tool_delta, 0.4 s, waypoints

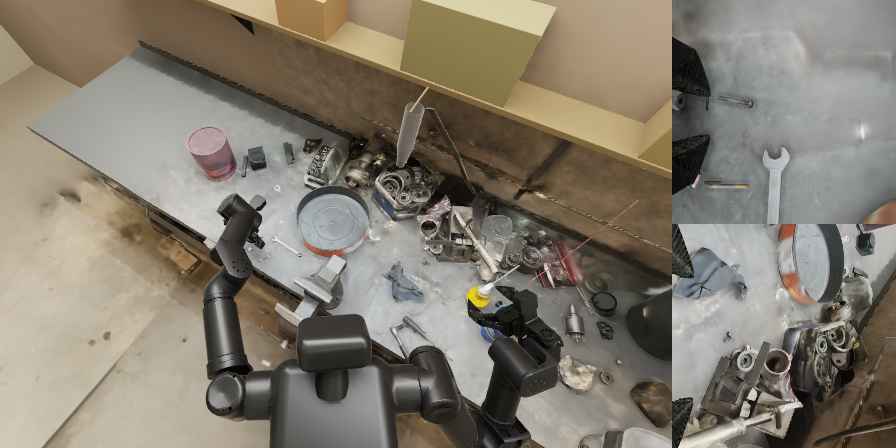R 425 1019 334, -30 58 76, 92 -5 40, 95. L -346 1281 623, 7 100 4, 85 -4 -52, 35. Camera 1302, -1 87 49, 100 1 0

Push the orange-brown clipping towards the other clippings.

L501494506500500499499
